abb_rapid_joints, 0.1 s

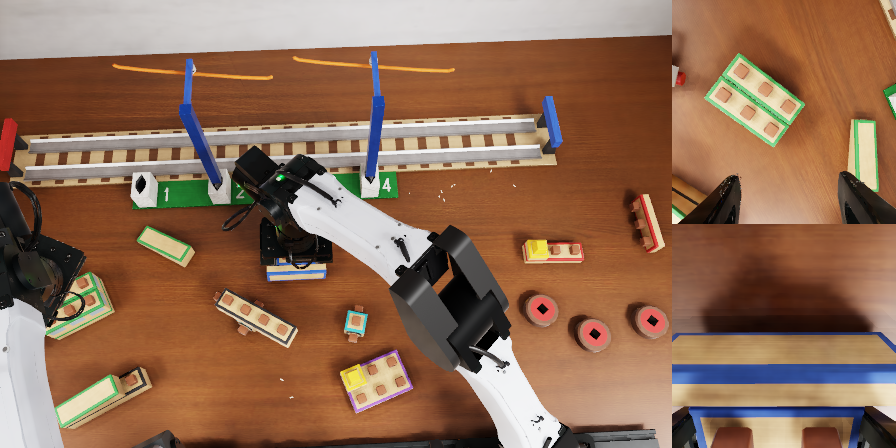R joints 44 135 111 -65 -4 42, 322 78 33, -5 7 -100, 2 -100 -7, 63. L joints 24 72 66 -62 -9 -42, 248 388 197, 28 29 -91, 90 -42 15, 48. Camera 29 22 899, 37 -1 -93, -4 -100 0
T_ROB_R: MoveAbsJ [44.2,134.8,111.0,-65.4,-4.4,42.1], vmax, fine, tool0;
T_ROB_R: g_MoveTo 63.3;
T_ROB_L: MoveAbsJ [23.8,72.4,66.5,-61.7,-9.3,-41.6], vmax, fine, tool0;
T_ROB_L: g_MoveTo 48.3;

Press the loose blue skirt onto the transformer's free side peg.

T_ROB_R: MoveAbsJ [44.5,135.7,110.7,-65.3,-0.5,43.5], vmax, fine, tool0;
T_ROB_R: g_MoveTo 22.1;
T_ROB_L: MoveAbsJ [24.6,72.4,69.0,-60.8,-9.6,-40.6], vmax, fine, tool0;
T_ROB_L: g_MoveTo 49.1;
